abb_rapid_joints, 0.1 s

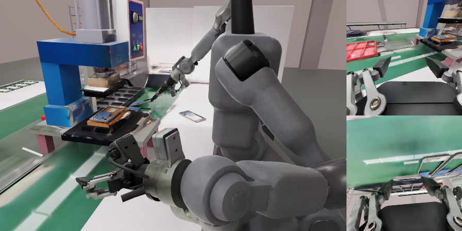R joints -72 -24 -5 106 -69 -4 -2, 473 -511 54, 70 1 -72, -1 100 0, 77. L joints 105 -65 -99 -116 -39 22 65, 300 464 203, 90 -35 -27, -37 -93 -2, 88. Camera 34 862 511, 21 -91 -37, -97 -23 1
T_ROB_R: MoveAbsJ [-72.3,-24.4,-4.7,106.2,-69.5,-4.5,-1.8], vmax, fine, tool0;
T_ROB_R: g_MoveTo 77.1;
T_ROB_L: MoveAbsJ [104.5,-65.1,-99.0,-115.8,-39.1,21.8,65.2], vmax, fine, tool0;
T_ROB_L: g_MoveTo 88.2;

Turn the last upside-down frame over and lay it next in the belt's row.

T_ROB_R: MoveAbsJ [-76.3,-21.8,0.5,103.6,-70.2,2.0,-2.4], vmax, fine, tool0;
T_ROB_R: g_MoveTo 75.3;
